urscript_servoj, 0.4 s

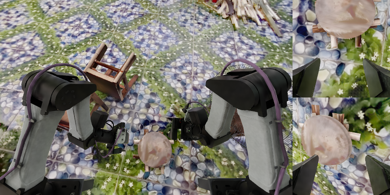R joints 22 142 28 52 -13 25, 224 -163 174, 34 37 -86, 6 -92 -38, 87. L joints -25 148 31 53 47 57, 191 107 178, -4 -79 -62, -100 5 0, 81. Camera 67 1 875, 47 0 -88, 0 -100 0
servoj([0.3825, 2.4846, 0.4801, 0.9158, -0.2195, 0.4425]) # right
rq_move(0) # right
servoj([-0.4337, 2.5868, 0.5361, 0.9263, 0.8184, 0.9957]) # left
rq_move(17) # left

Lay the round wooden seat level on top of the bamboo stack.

halt
